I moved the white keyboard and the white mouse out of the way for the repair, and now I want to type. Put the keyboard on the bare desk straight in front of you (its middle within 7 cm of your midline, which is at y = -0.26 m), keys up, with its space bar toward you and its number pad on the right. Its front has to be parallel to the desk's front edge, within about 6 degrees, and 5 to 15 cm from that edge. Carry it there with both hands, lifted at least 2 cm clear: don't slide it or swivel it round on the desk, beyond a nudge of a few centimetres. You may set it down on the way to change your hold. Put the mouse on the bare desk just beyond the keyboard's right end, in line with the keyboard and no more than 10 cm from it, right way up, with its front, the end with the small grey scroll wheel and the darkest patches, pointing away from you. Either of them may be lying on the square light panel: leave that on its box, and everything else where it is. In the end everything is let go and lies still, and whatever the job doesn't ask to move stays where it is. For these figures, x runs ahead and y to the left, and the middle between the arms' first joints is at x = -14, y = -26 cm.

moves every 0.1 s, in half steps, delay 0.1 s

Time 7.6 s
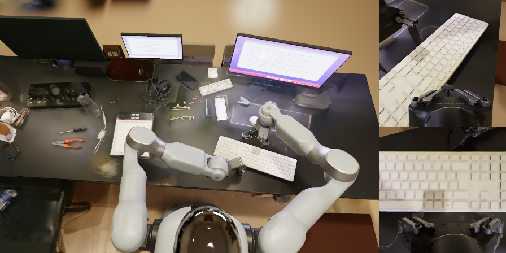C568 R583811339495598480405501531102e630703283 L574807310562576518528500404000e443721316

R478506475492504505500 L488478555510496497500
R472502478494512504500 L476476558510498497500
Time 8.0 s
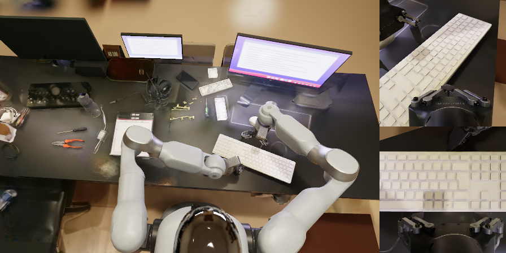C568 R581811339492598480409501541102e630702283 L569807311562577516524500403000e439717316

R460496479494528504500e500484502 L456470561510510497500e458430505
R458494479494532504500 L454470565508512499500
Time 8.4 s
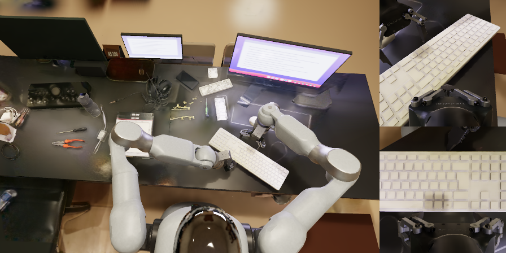C568 R577809339487598482423502563102e631700282 L558805315562578507511501401000e430706316

R458494475494536506500 L464476561506514498500
R458494475494536506500 L468476560506514498500e482448495
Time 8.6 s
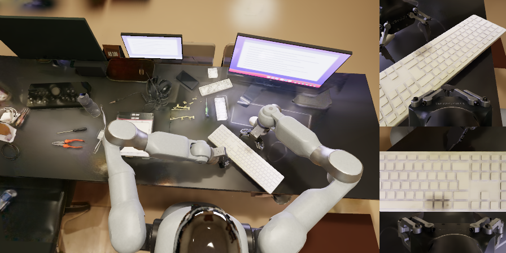C568 R576809339485598484433502574102e632700281 L553804318562578503504501400000e427701316

R456494473496536506500 L472478556506516498500e488452497
R456496471496536506500 L476480554506516498500
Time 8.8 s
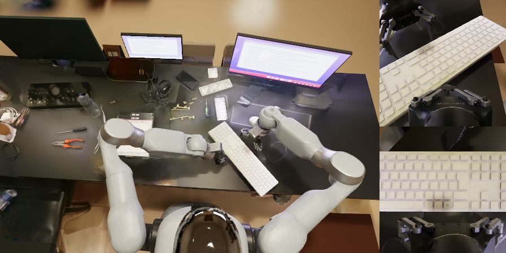C568 R574809338483598487445501584102e633700279 L549804321561579498496501400000e425697315

R456496471496536506500 L479480550504516498500
R456494471497536508500 L483480545504518498500
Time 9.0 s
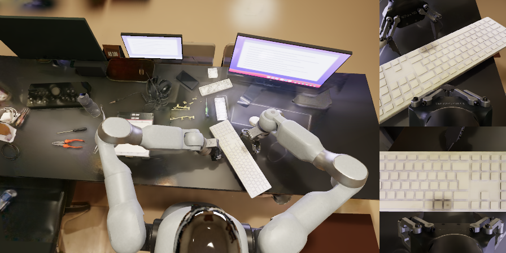C568 R572809337481598490459502591102e635701277 L545804324560580494489500401000e425694315

R456492471497534508500 L489480541504518496500
R454492469496534506500 L492482537504518496500
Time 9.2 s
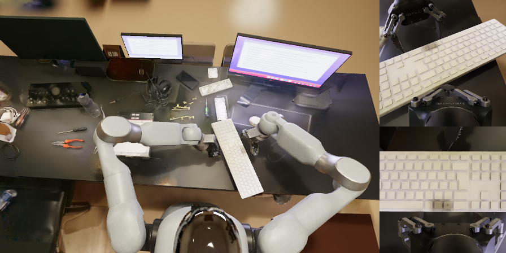C568 R571809336479597493473501596102e636701274 L542804327559580490482501402000e425692315

R454492469496536506500 L492484533502518498500
R452490469499536508500 L496484528502518498500
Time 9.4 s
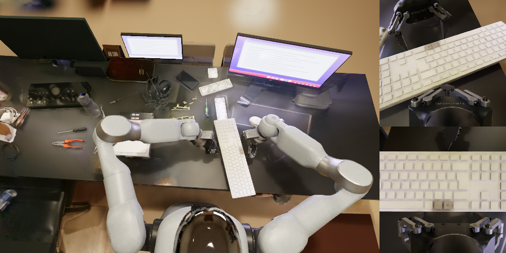C568 R569809334478597496488502599102e638702272 L539804330557581486476500403000e425691315

R452490471500534506500 L500484524502520498500
R452488471500534506500 L503486518502522498500
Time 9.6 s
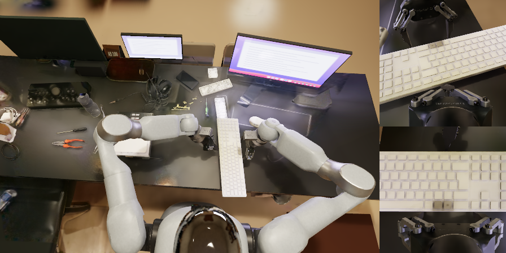C568 R567809332477597500504501600102e639703269 L536804332555582482469501405000e427690315

R450488473501534508500 L505488516500520496500e516508505
R448488475501536508500 L507488510500520496500e514514505
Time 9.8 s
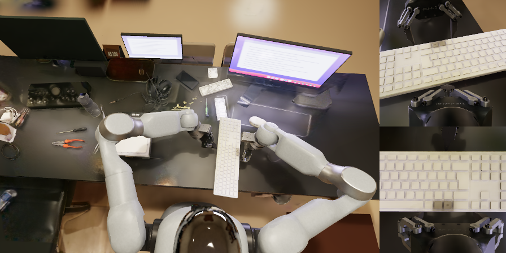C568 R564809330476597503519501598102e640700269 L534804335552583479462501408000e428690316

R453484481502536504500e469376546 L512488505500520496500
R459482485504536500500e465396542 L518484501498522496500
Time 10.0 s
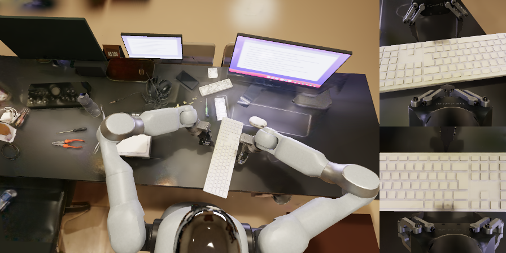C568 R560809328475597507535502594102e638691271 L531804338550584477456501410000e430690316

R459484485504534502500 L520486495498524494500
R453486489506534504500 L515490491498524496500
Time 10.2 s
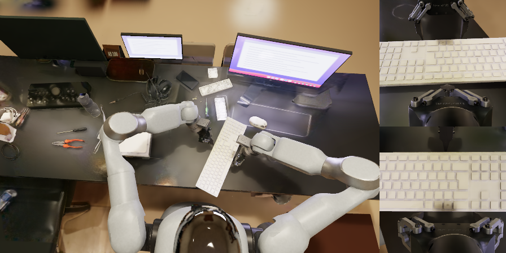C568 R558809325478597511549501587102e635685274 L531803339548584473449501414000e432690317

R449486489506536504500e487492517 L513494485496522498500
R447486492506536504500e484498523 L513496481496524498500e522522506
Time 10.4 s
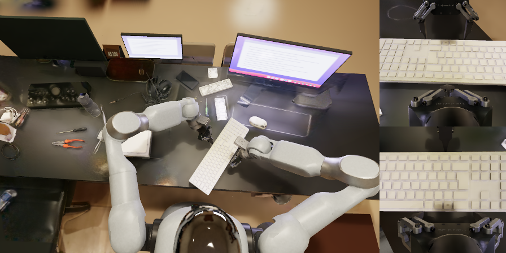C568 R555809323480597514561501579102e634684276 L530803340545584470443501418000e435691318

R444484498506538506500 L511500481496524498500e518526505
R444484502508538505500 L510498477496522498500
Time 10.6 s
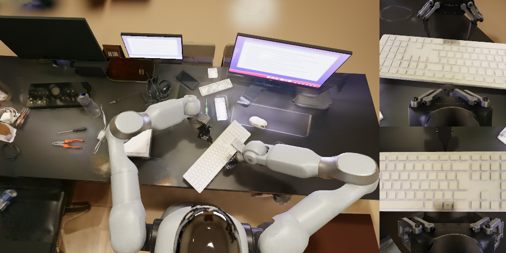C568 R551809320483597516572501569102e632685279 L529804341542585467437501422000e437692318

R442486504508540505500 L508498475496522498500
R440486504508540503500e457500551 L506498472496524498500
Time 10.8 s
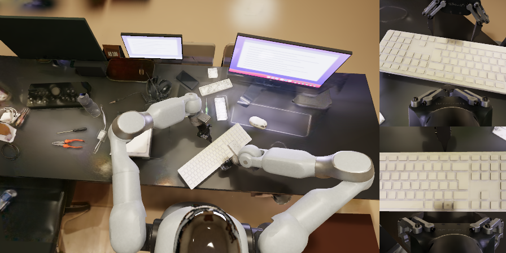C568 R546809317485597519582501557102e630686282 L528803342539585465432501427000e438693318

R438486506510540503500e452504555 L504502470496524500500
R436486508510538503500 L500506464496524500500e510524501
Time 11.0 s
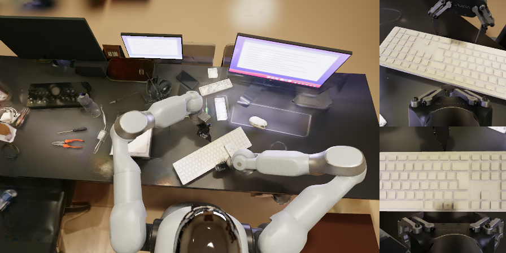C568 R541809315489597522590501544102e625688288 L527803342536586464427501432000e440694319

R432490507508540505500 L497508462496524500500e506526502
R430494509508540503500 L493512460494522498500
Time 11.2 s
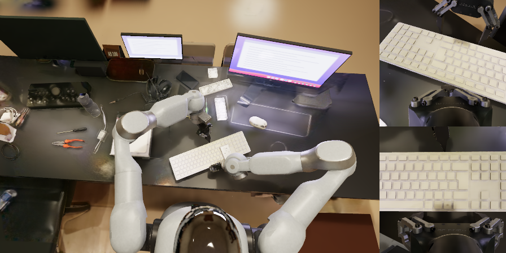C568 R536809312492597523595501530103e619691294 L526804341532587462422501437000e441695319

R429498511508540503500 L491516459494522500500
R433508515508538505500e439568542 L491526459494522502500
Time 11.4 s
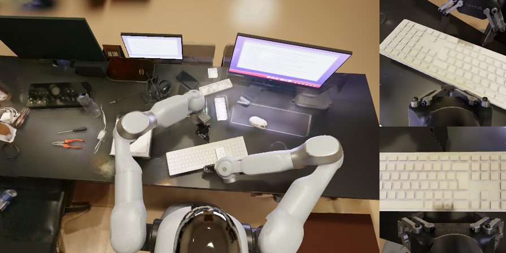C568 R529810310496597525599500516103e613696299 L524805340529587460418501443000e441696319

R437516516508536503500e442570534 L491532459496520502500
R451524519506528504500 L495538460494516500500
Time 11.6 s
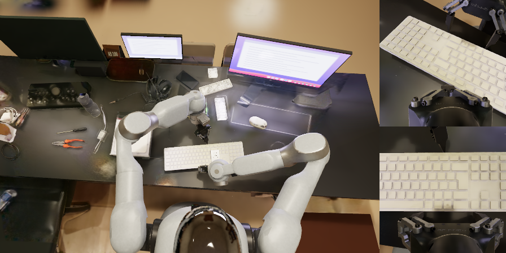C568 R524813309499597526600500503103e607703303 L522808340525588460415501448000e443697319

R464528525506518504500 L497542460494512500500e504540500
R480526527508510503500 L504542464494508498500e502542498
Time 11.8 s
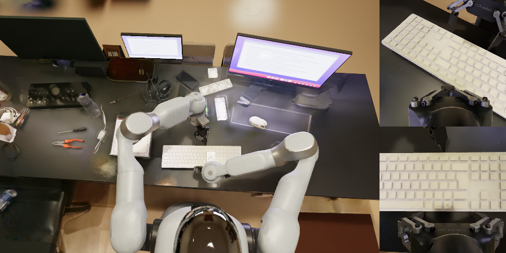C568 R521816308500597525600501497103e602707305 L521812339523588459413500451000e443700319

R488524531508504503500 L506536468492504499500
R492516537508502503500 L508528471494504498500
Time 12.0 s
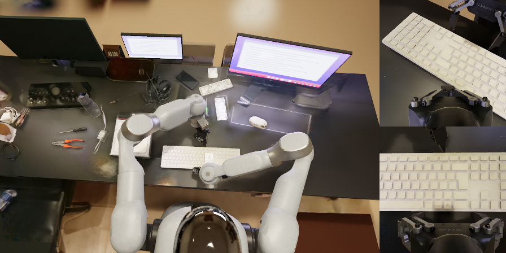C568 R520820307500597525600501496103e601710305 L520815338523588458413500451000e444703319

R496510534508504501500 L510522469494504498500
R496504524506502502500 L508512477496502498500
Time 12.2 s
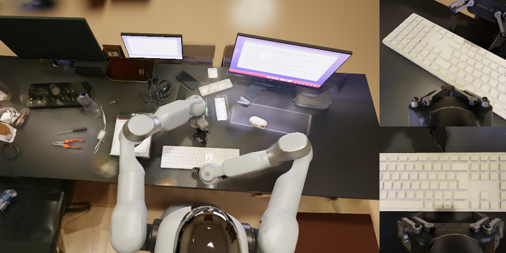C568 R520822308500597525600501496102e600711305 L521817339523588459413500452000e444704319

R497500514 L507508483
R496498504502500502500 L506504494498500498500e496516498
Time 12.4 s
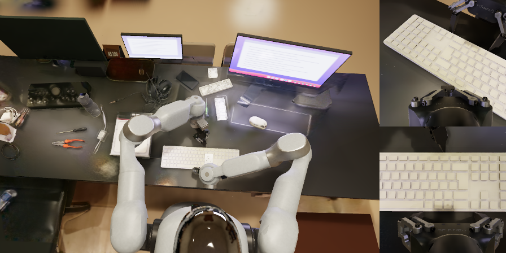C568 R520822308500597525600501496103e600712305 L521817339523588459413500451000e444704319

R497500492498498500500 L506502504500498498500e494516498
R497496482 L505496514
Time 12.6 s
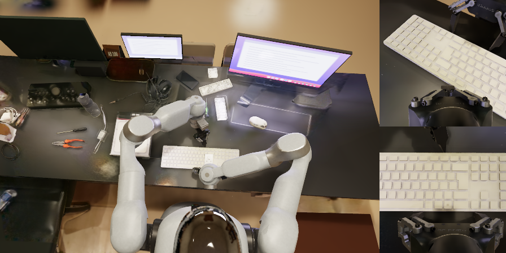C568 R520822308500597525600501496103e600712305 L521817339524588459413501451000e444705319

R496490472 L502490524
R495492478 L503492518
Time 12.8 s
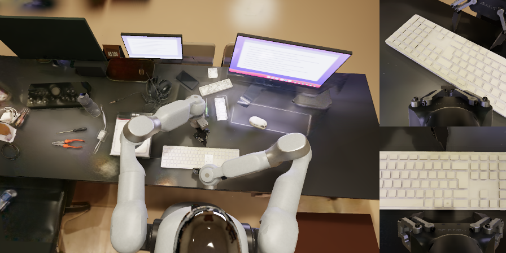C568 R520821305501597525600501496103e600712305 L521816341524588459413501451000e444706319

R495498490 L502498504
hold
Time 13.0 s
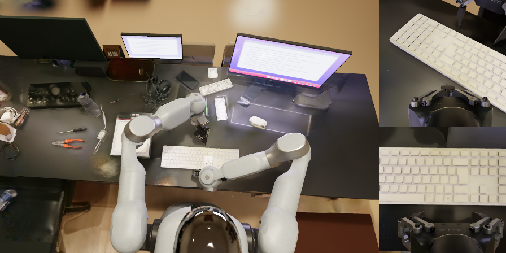C568 R520821304500597525600501496103e600712305 L521816342524588459413501451000e445706319

hold
hold
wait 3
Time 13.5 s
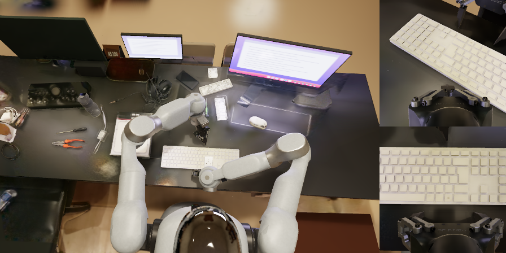C568 R519821304500597525600501496103e600712305 L521816342524588459413501451000e445706319

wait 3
R500478500 L498478502
R500458500 L496458504
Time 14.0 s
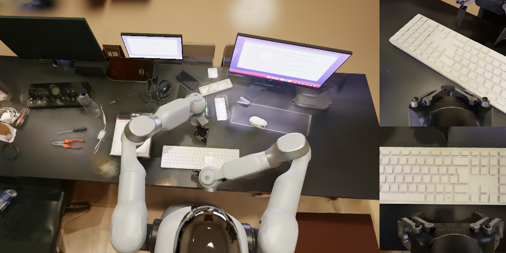C568 R519820303500597525600501496102e600711305 L521815341524588458413500451000e444705319

R509426511500492500500 L478428507502496500500
R519408519498482500500 L460410501502490500500
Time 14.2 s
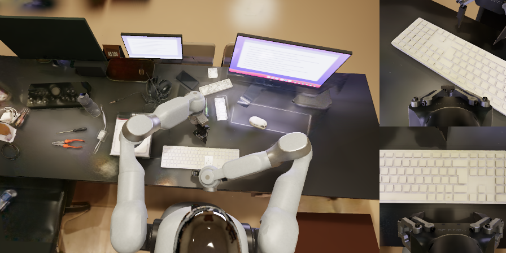C568 R520813303500597523600501499102e603707305 L520808342525588459414501449000e440701319

R556434556496474502500 L425422489500476500500
R586472582494468500500 L404444472498464498500
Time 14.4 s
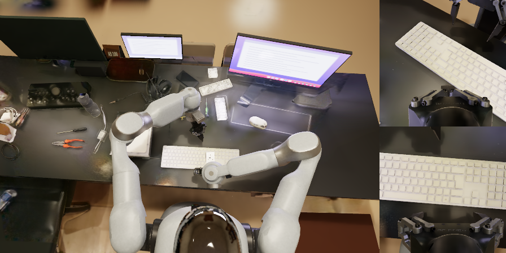C568 R523805307495598521599502512102e610700300 L513799342529588462419501442000e429695316

R611494597496470496500e603470419 L387462464496456498500e337476431
R609498597496466496500e581482426 L391466459498454496500e342488413
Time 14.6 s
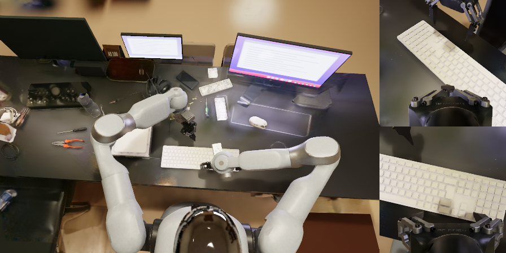C568 R533805316494598518597501525102e620696293 L499796340535587466431500428000e413692309

R609500593492464497500 L403468462500458496500
R609498597492462495500 L409468466498466498500
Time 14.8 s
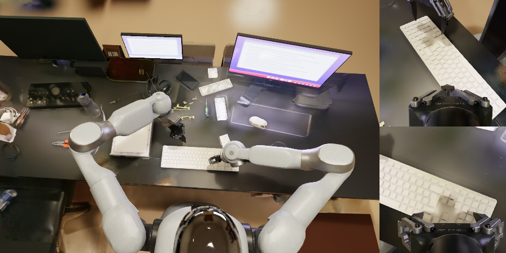C568 R543805325491599514591502540102e625692288 L488792337541587473444501417000e398691300

R611498597494462494500 L436478472498478498500
R621494604495460488500 L455486483500486498500e450508447
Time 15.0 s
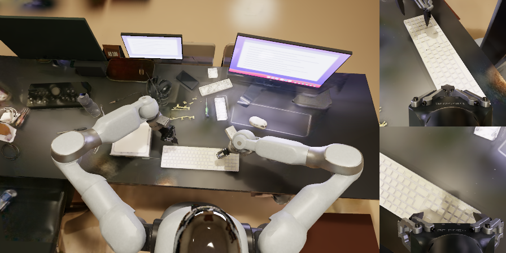C568 R550806333489599510585505552102e622681288 L480790334544586476452500412000e390690293

R633494603495456486500e406380534 L481492491e474510474
R644492610495454484500e430438529 L496498496
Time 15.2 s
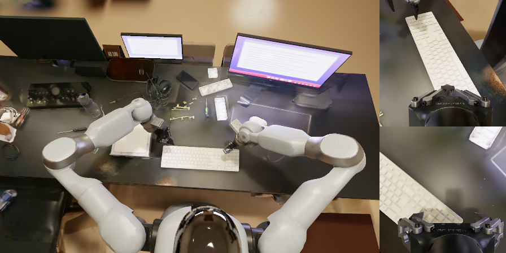C568 R560806341490599506575504566102e615669292 L477789333546586477455500411000e387691289

R640492611495458486500e446478530
R626494608497462488500
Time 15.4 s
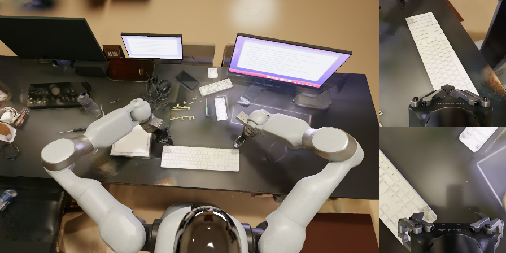C568 R573805351493600501563503578102e609666295 L478789333546586477454500411000e386691289

R617496602499468490500
R609500595499472492500
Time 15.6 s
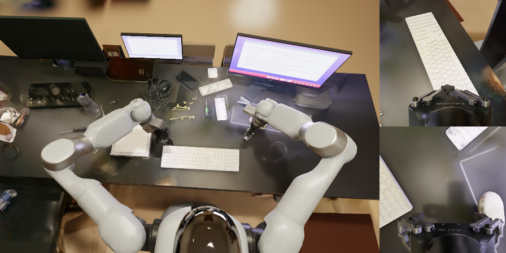C568 R584805360495600500551503586102e605668298 L478789333546586477454500411000e386691289

R600510585500482494500
R585520574502492494500
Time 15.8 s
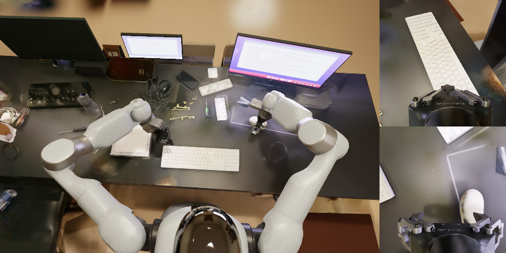C568 R593806369497600499544503590102e602672301 L477789333545586477454500411000e386691289

R562526554
R541526537
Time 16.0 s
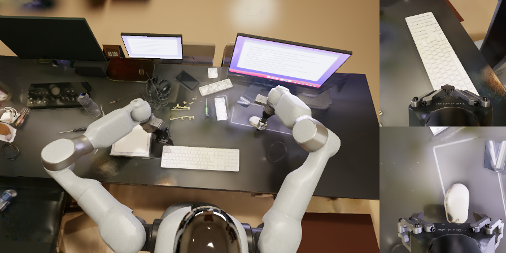C568 R600808374499600499543501590102e600678304 L477789333545586477454500411000e386691289

R521516519
R511504507
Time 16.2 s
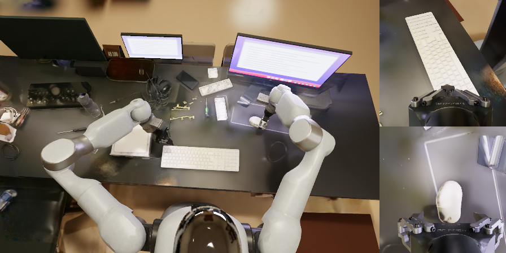C568 R602811376499600499543501590102e600680305 L477789333545586477454500411000e386691289

R502498504
R502498502
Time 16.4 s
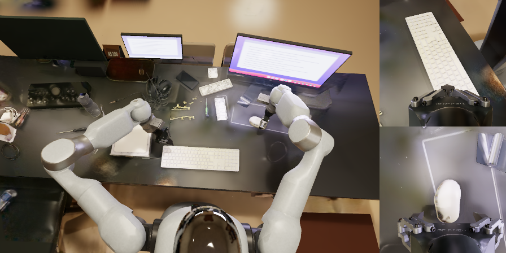C568 R602811377499600500543501590102e600681305 L477789333545586477454501411000e386691289

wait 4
R490518505500508500500
R479538509500518500500
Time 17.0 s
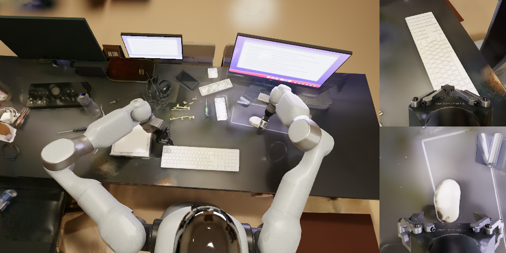C568 R602811377499600500545500589102e599682306 L478789333545586477454501411000e386691289

R472546506498512502492
R478540505498502502492
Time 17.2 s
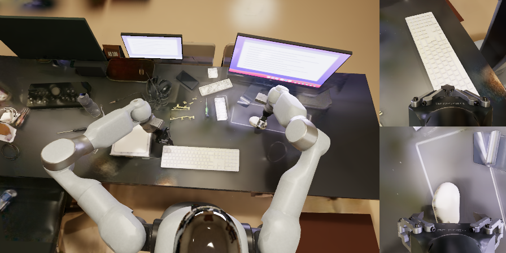C568 R599816378499600499550501587100e598686307 L478789333545586477454501411000e386691289

R490520505500500500460
R494508502500500500460
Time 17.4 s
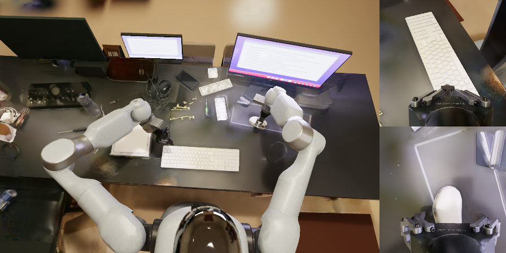C568 R599819378499600499550501587085e597688307 L478789333545586477454501411000e386691289

R496502500500500500464
R496502500500500500483
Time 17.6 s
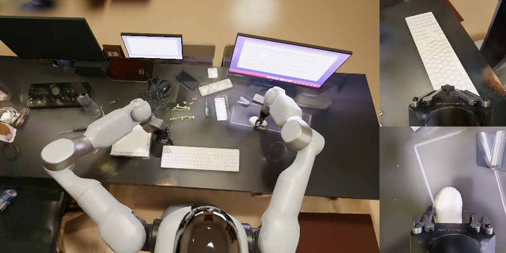C568 R599819378499600499550501587062e597688308 L478789333545586477454501411000e386691289

R496502498500500500488
R496502498500500502488
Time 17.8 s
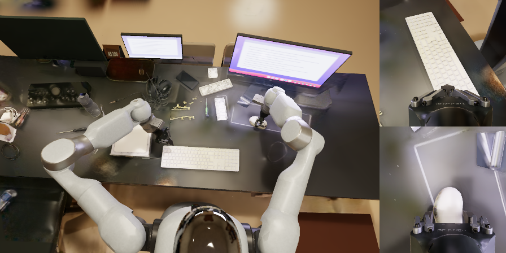C568 R599819379499600499550501587062e597688308 L478789333545586477454501411000e386691289

R496502498500500502488
R500486498
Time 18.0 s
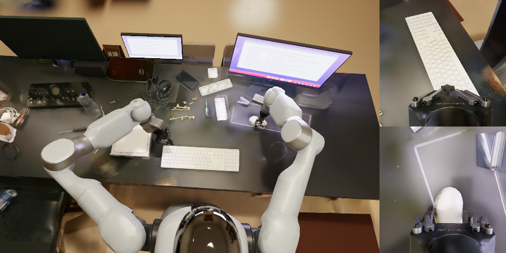C568 R598819379499600499550501587062e597688308 L478789333545586477454501411000e386691289

R500472498
R502454502
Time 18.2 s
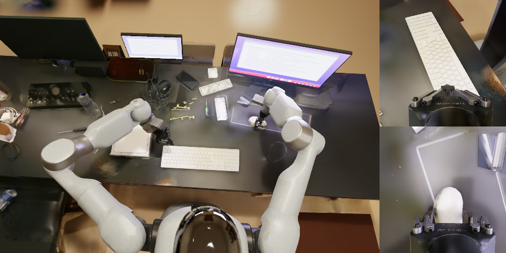C568 R597817378498600499550502587062e597686307 L478789333545586477454501411000e386691289

R504448504
R506466504
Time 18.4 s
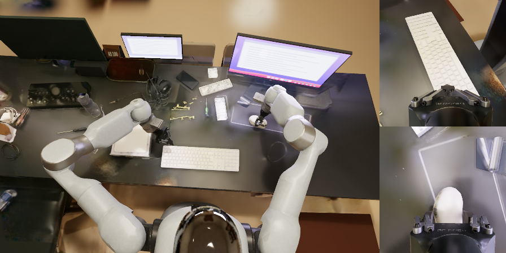C568 R597812378498600499550502587062e598683307 L478789333545586477454501411000e386691289

R506488502
R506498498
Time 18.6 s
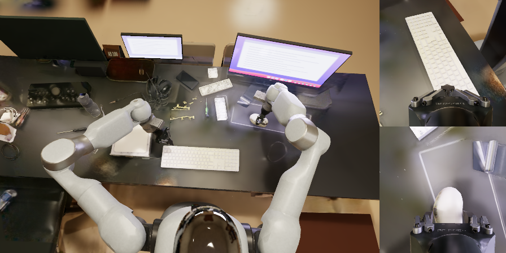C568 R597810378498600499550502587062e598682306 L478789333545586477454501411000e386691289

R506498500
R506498502
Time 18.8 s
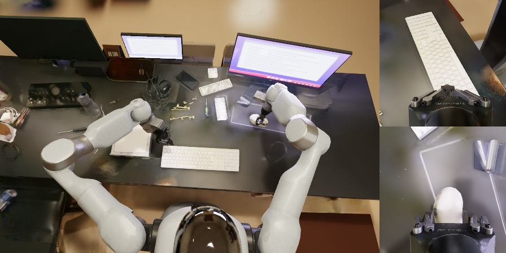C568 R597810378498600499550502587062e598682306 L478789333545586477454501411000e386691289

R506498502
R504498502
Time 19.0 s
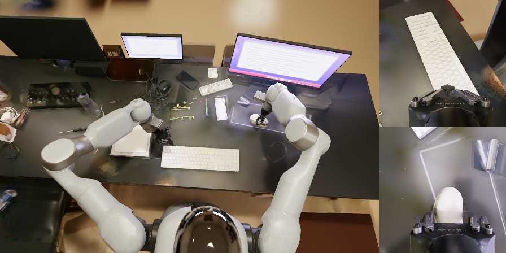C568 R598810378498600499550502587062e598682306 L478789333545586477454501411000e386691289

hold
hold
